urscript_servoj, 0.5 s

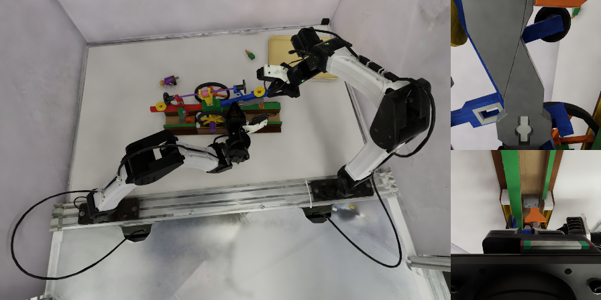R joints 21 98 80 -53 -34 -60, 317 -180 169, 4 61 -79, -100 7 0, 14. L joints -75 137 79 55 -72 84, 296 -58 131, 100 -4 -1, -1 -5 -100, 19. Camera -145 5 885, 36 -2 -93, -9 -100 -2
servoj([0.3637, 1.7117, 1.3878, -0.9319, -0.5862, -1.0412]) # right
rq_move(218) # right
servoj([-1.3006, 2.3953, 1.3816, 0.9647, -1.2503, 1.4637]) # left
rq_move(203) # left

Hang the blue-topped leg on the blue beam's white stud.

rq_move(255) # right
servoj([-1.2940, 2.3993, 1.3919, 0.9565, -1.2399, 1.4693]) # left
rq_move(255) # left
